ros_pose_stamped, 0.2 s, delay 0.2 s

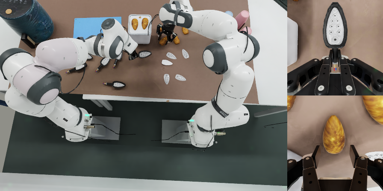R 528 -135 23, -30 19 -94, -56 -83 1, 57. L 386 40 79, 2 -33 -94, -100 -8 0, 14. Camera -142 -28 1145, 24 1 -97, 4 -100 0
right_pose: {position: {x: 0.5275, y: -0.1353, z: 0.0228}, orientation: {x: -0.941, y: 0.288, z: 0.173, w: 0.047}}
right_gripper: {position: 0.0567}
left_pose: {position: {x: 0.3861, y: 0.0399, z: 0.0788}, orientation: {x: 0.725, y: -0.667, z: 0.123, w: 0.116}}
left_gripper: {position: 0.0138}

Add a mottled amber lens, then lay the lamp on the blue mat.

right_pose: {position: {x: 0.5283, y: -0.1343, z: 0.0178}, orientation: {x: -0.942, y: 0.285, z: 0.168, w: 0.049}}
right_gripper: {position: 0.0572}
left_pose: {position: {x: 0.3859, y: 0.0399, z: 0.0789}, orientation: {x: 0.725, y: -0.667, z: 0.123, w: 0.116}}
left_gripper: {position: 0.0002}
